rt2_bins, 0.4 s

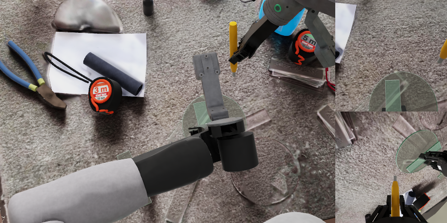R 428 -239 115, 5 46 -89, -54 76 36, 15. L 343 -130 23, 35 -10 -93, -28 -96 0, 29. Camera 126 80 1050, 27 -14 -95, -47 -88 0

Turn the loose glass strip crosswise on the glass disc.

0 128 128 128 128 128 128 255 126 126 130 128 128 78 201
